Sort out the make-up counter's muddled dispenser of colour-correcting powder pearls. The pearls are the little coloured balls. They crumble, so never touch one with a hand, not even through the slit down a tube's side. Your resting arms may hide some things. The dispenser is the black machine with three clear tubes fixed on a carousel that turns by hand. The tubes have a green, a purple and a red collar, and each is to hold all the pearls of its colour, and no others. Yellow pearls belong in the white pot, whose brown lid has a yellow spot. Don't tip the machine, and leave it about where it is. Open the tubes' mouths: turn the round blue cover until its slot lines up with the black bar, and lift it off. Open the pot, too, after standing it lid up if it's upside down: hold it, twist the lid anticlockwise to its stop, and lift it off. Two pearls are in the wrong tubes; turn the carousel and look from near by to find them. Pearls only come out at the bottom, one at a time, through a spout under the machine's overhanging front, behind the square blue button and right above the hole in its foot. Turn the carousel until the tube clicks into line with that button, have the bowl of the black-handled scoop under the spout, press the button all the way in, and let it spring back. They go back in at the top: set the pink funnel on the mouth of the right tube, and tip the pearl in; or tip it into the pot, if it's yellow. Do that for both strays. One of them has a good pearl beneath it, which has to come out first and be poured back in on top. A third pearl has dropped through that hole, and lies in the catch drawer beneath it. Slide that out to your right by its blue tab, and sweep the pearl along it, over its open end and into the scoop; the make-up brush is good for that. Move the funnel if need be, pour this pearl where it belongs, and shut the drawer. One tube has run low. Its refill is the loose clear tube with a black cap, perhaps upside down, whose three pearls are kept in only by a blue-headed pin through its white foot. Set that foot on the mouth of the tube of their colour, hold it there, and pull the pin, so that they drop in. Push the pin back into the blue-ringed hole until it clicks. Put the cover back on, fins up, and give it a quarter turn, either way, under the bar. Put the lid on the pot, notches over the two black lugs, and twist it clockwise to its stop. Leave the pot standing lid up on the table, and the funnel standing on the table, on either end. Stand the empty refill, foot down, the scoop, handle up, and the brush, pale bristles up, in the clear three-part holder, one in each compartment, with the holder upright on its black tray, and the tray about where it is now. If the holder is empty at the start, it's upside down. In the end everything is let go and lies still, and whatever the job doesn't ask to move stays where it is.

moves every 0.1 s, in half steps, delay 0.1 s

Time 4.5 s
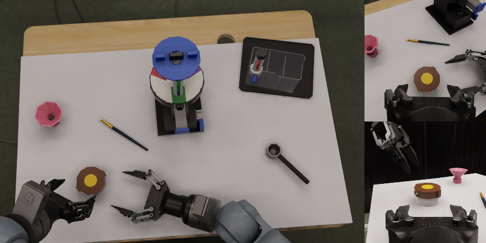C571 R463781306407523528528500596081e592738220 L447766303524585548589499455080e380666199

R488502503
R486502499502498502500e507496526
R490502499e513494529
R498506500
R500502498
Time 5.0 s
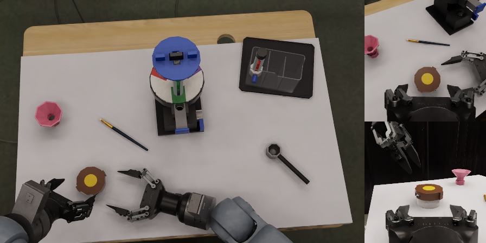C571 R460782306406522526527499596081e592738225 L447766303524585548589500455080e380665200

hold
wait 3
R492500502 L504510506
R486502503 L507518510
R474506509 L509530517
R469510510e482500531 L509534520
